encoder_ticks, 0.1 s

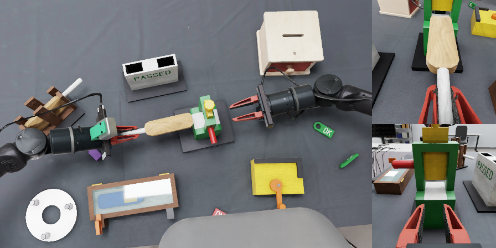R joints 9 137 -90 73 -43 70, 405 -91 112, -9 98 -17, 100 9 0, 27. L joints -11 122 -74 -53 31 88, 383 179 112, 8 -91 -40, -99 -11 3, 12. Camera 211 64 921, 22 -3 -98, -12 -99 0
2147,3609,1022,2873,1560,2850,27,1926,3431,1209,1441,2396,3054,12

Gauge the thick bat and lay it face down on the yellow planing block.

2147,3609,1022,2873,1560,2850,27,1907,3412,1254,1491,2416,2983,0
